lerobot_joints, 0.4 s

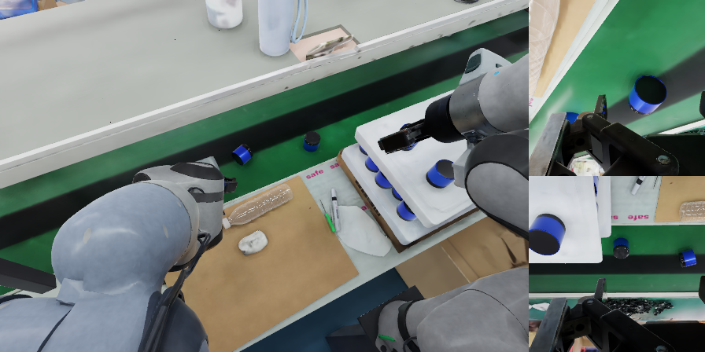R joints -2 -62 -9 -159 -6 125 -7, 346 -366 385, 45 0 -89, -2 100 -1, 88. L joints -34 27 3 -116 -91 163 108, 594 -33 95, 36 -52 -77, 81 59 -2, 88. Camera 138 40 852, 45 -22 -87, -43 -90 0
{"right_j1.pos": -1.6, "right_j2.pos": -62.4, "right_j3.pos": -9.1, "right_j4.pos": -159.3, "right_j5.pos": -5.6, "right_j6.pos": 124.8, "right_j7.pos": -6.8, "right_grip.pos": 100, "left_j1.pos": -33.7, "left_j2.pos": 26.9, "left_j3.pos": 3.3, "left_j4.pos": -115.9, "left_j5.pos": -90.8, "left_j6.pos": 163.3, "left_j7.pos": 107.6, "left_grip.pos": 100}

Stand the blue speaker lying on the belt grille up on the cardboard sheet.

{"right_j1.pos": -1.6, "right_j2.pos": -62.4, "right_j3.pos": -9.1, "right_j4.pos": -159.3, "right_j5.pos": -5.6, "right_j6.pos": 124.8, "right_j7.pos": -6.8, "right_grip.pos": 100, "left_j1.pos": -31.5, "left_j2.pos": 38.1, "left_j3.pos": 3.3, "left_j4.pos": -101.7, "left_j5.pos": -87.0, "left_j6.pos": 155.6, "left_j7.pos": 111.2, "left_grip.pos": 100}
